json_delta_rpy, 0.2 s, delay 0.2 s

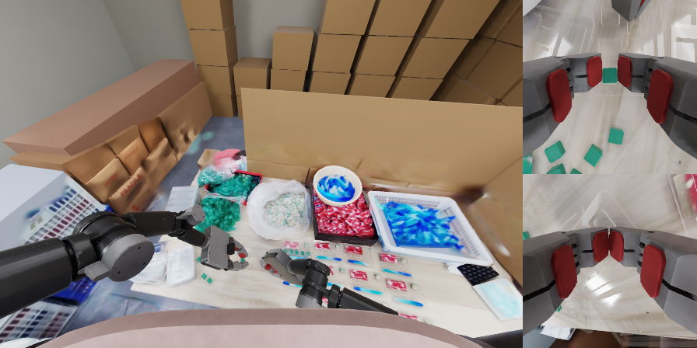R 343 -27 18, 27 34 -90, -57 -70 -44, 11. L 361 71 37, 2 -52 -86, -100 -5 1, 22. Base. Camera 79 -1 942, 68 -1 -73, -1 -100 1

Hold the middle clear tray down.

{"left": {"position": {"x": -7.0, "y": -3.6, "z": -1.1}, "rotation": {"roll": 0.3, "pitch": 0.1, "yaw": -0.4}, "grip": 0.20}}
